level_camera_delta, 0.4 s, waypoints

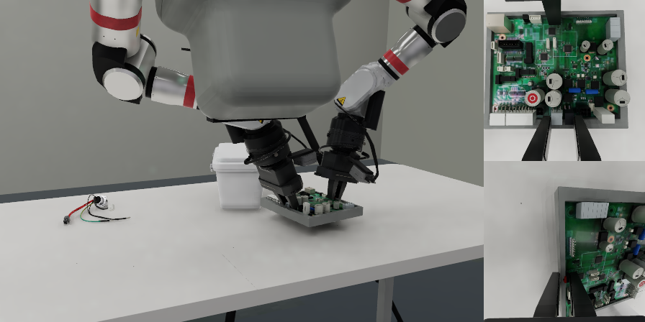R 227 325 1164, -22 97 -13, -82 -26 -51, 12. L 105 317 1075, 44 85 27, 52 0 -85, 28. Camera 382, 0 20 98, 100 0 0

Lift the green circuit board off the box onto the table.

R503511500500500499488 L501510498500500500472
